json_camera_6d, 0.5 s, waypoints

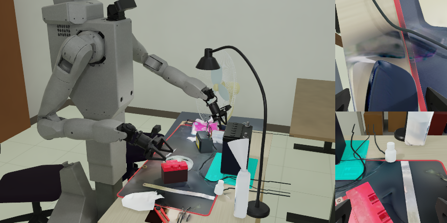R -2 191 1658, 87 45 -19, -36 31 -88, 90. L 345 86 2323, 44 90 1, -56 29 -78, 79. Camera 896, 0 -94 -34
{"right": {"position": [-0.002, 0.191, 1.658], "rotation": [0.338, -0.838, -0.429, -0.355, 0.309, -0.882], "gripper": 0.090}, "left": {"position": [0.345, 0.086, 2.323], "rotation": [0.699, -0.340, -0.629, -0.561, 0.285, -0.777], "gripper": 0.079}}

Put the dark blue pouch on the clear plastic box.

{"right": {"position": [-0.002, 0.191, 1.658], "rotation": [0.338, -0.838, -0.429, -0.355, 0.309, -0.882], "gripper": 0.089}, "left": {"position": [0.349, 0.091, 2.322], "rotation": [0.698, -0.346, -0.627, -0.563, 0.275, -0.779], "gripper": 0.079}}
